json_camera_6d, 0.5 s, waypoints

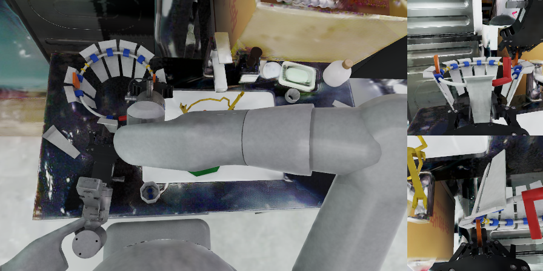R -116 -123 714, -9 -45 89, -99 -6 -13, 6. L -222 -14 728, 12 -98 16, 98 14 11, 32. Camera 881, 15 -30 -94
{"right": {"position": [-0.116, -0.123, 0.714], "rotation": [-0.108, 0.889, 0.444, -0.990, -0.056, -0.129], "gripper": 0.006}, "left": {"position": [-0.222, -0.014, 0.728], "rotation": [0.129, -0.143, -0.981, 0.985, 0.137, 0.109], "gripper": 0.032}}

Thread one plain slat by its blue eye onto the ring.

{"right": {"position": [-0.117, -0.125, 0.712], "rotation": [-0.110, 0.887, 0.449, -0.989, -0.055, -0.134], "gripper": 0.000}, "left": {"position": [-0.226, -0.014, 0.728], "rotation": [0.118, -0.147, -0.982, 0.981, 0.172, 0.092], "gripper": 0.000}}
